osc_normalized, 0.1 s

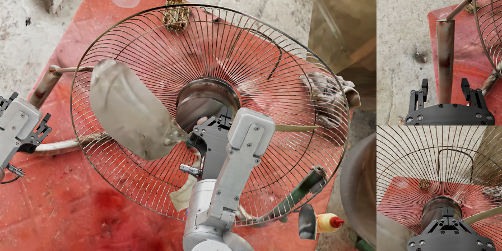R 625 -17 321, 92 -6 -39, -3 -100 7, 0. L 587 268 149, 85 -11 -51, -23 -95 -18, 55. Camera 389 162 918, 32 -20 -93, 23 -93 28

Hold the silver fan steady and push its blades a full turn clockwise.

[0.025, -0.002, -0.010, 0.000, 0.000, 0.000, 1.00, 0.023, -0.004, -0.014, 0.000, 0.000, 0.000, -0.56]
